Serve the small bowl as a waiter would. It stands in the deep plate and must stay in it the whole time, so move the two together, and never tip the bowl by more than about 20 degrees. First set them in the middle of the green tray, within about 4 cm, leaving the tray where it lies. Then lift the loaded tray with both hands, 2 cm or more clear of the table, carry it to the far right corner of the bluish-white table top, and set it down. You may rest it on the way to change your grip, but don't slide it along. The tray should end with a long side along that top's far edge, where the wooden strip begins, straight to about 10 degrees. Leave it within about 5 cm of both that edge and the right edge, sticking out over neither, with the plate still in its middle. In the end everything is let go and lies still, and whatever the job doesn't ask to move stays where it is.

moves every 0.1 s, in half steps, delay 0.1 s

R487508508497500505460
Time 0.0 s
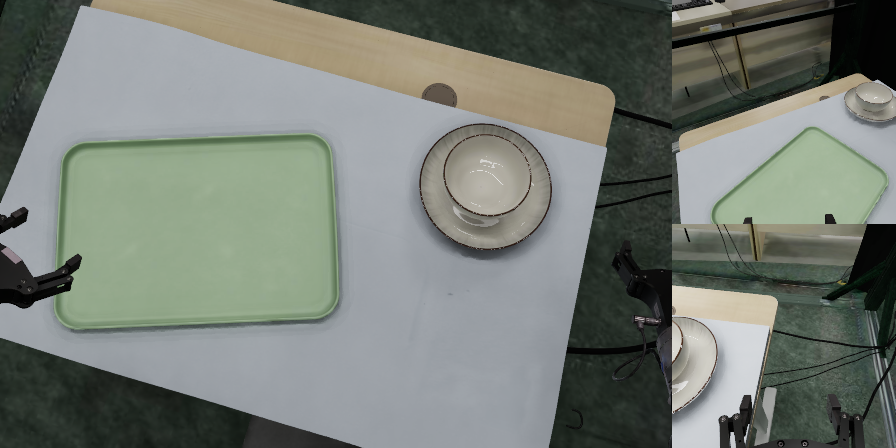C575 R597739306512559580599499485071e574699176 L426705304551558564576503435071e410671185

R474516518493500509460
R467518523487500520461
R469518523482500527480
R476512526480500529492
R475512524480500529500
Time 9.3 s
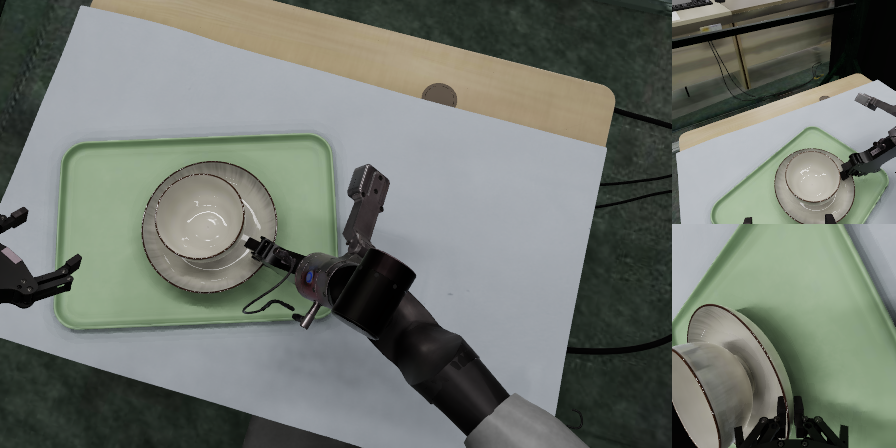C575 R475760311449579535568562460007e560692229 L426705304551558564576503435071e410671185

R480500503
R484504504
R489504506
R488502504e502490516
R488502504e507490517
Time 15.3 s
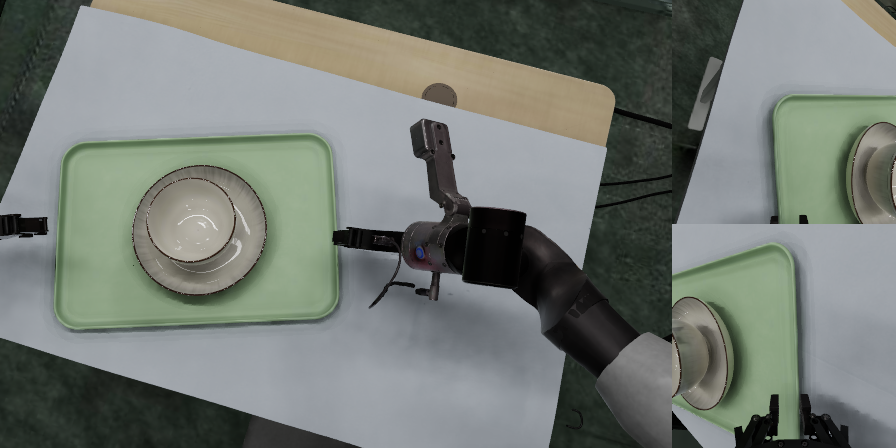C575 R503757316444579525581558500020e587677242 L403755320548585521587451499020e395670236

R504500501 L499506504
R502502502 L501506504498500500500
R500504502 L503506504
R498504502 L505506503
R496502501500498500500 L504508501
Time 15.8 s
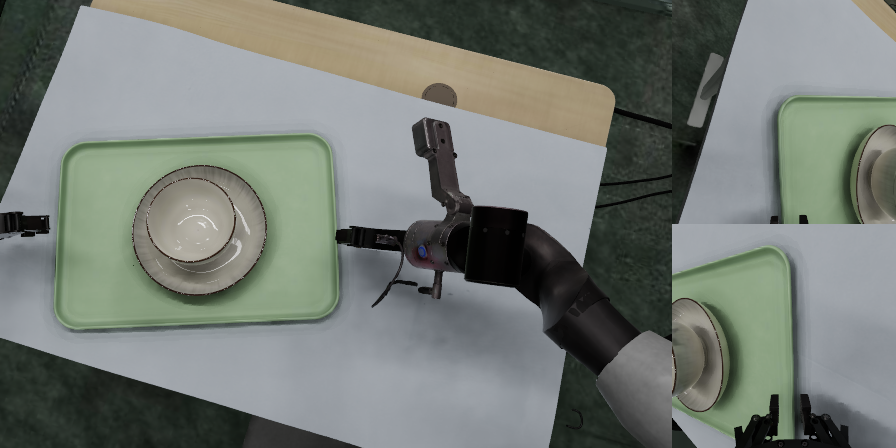C575 R504758316444579525582558501020e587677242 L403757320549585520587450501020e396670239

R496502501 L504510501e497492507
R496502501 L504510501498498500500e495490509
R496504501 L498508500
R496504503 L500508502
R496504501 L502508502
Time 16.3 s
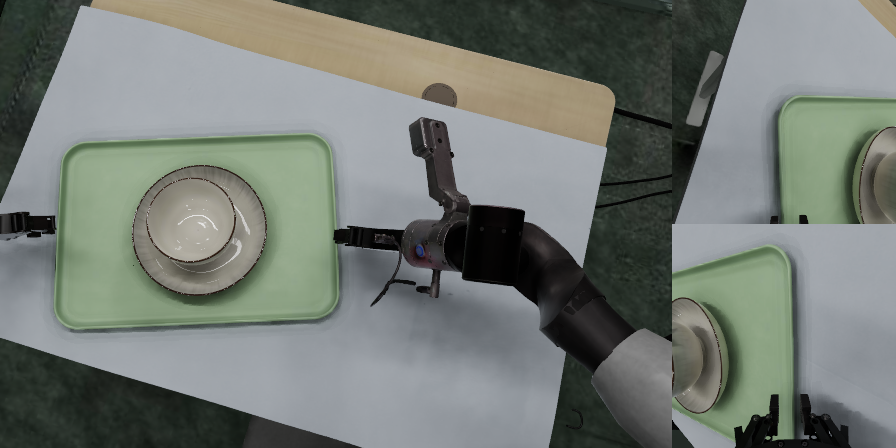C575 R504759317444579524582557502020e586677242 L404759321549585519587450502020e396670240

R496502501 L504508501
R496502501 L504508501
L502506502
Le497494507
Le497492505
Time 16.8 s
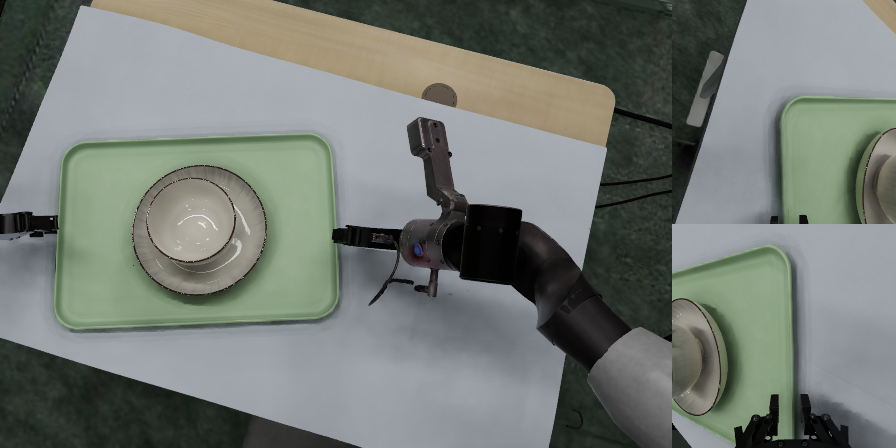C575 R503760317444579524582557502020e585677243 L405760321549585520587450502020e396670241

L496500499
hold
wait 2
R496506503 L500504502
R493510505500498500500 L503508504
R493512505 L503510506
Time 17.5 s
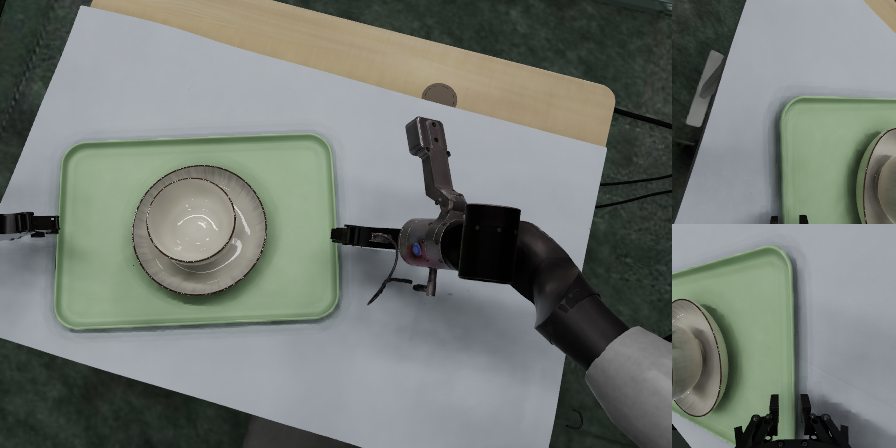C575 R503760317444579524582558502020e584677243 L405761321548585519587450502020e396670242

R495510505 L505510503
R497510505500500500493 L505510503498498498493
R497510505500500500493 L507512503498500498493
R498510502500500500495 L507512503500500500495
R498510502 L504510501
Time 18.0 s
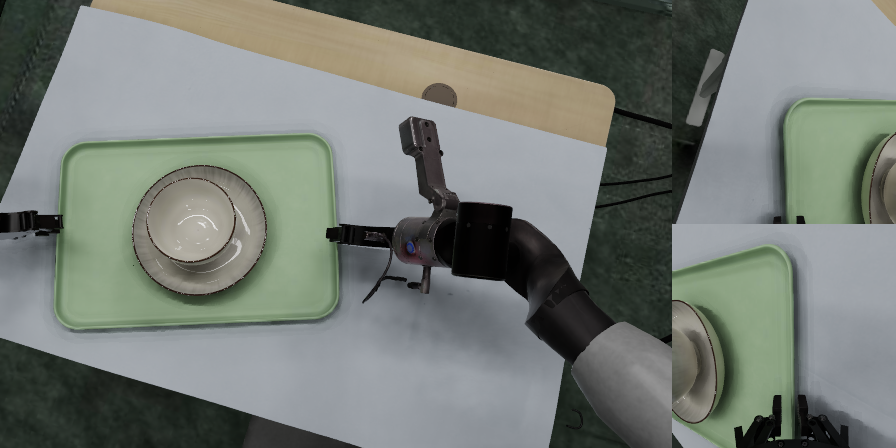C575 R501763318443579524582558502014e581677244 L405763322548586519587450503014e397671244

R498510502 L504508501e499494506
R498506500 L504506501e497492509
R496504501 L498506498
R496506501 L502506502
R494508501 L505508503
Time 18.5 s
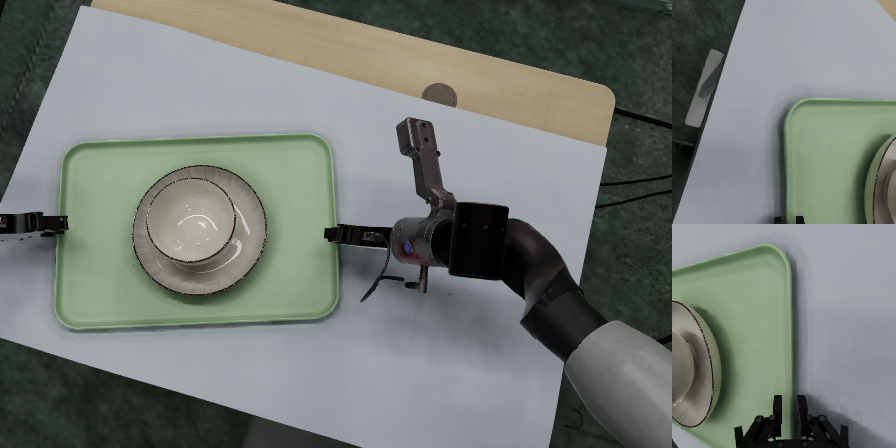C575 R500765319443579524582558503014e579677245 L406765322548585519587450503013e397670245

R496508501 L506508501
R496506503 L506508501
R496506503 L506508501
R496504501 L506506501
R496504501 L504506499
